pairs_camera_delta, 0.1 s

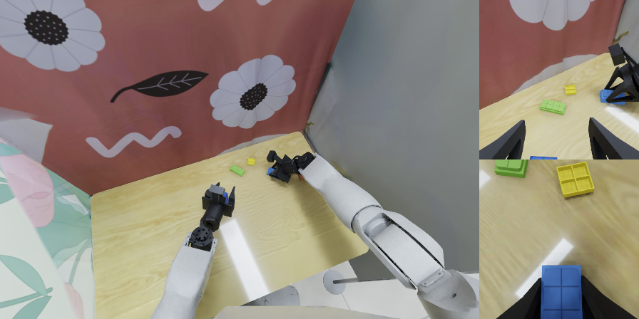R 146 54 1048, -54 18 82, 41 -80 44, 31. L -49 99 837, 29 -66 69, 95 25 -16, 54. Base. Head 0 61. Camera 962, 0 -49 -87

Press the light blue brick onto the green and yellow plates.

R: position x=-3 y=-10 z=-9 rotation rx=+0.4 ry=+0.3 rz=-0.1 grip=-10 | L: position x=+0 y=+0 z=+0 grip=+1 | base forward=+0 left=+0 turn_left=+0.0 | head pan=+0.0 tilt=+0.1
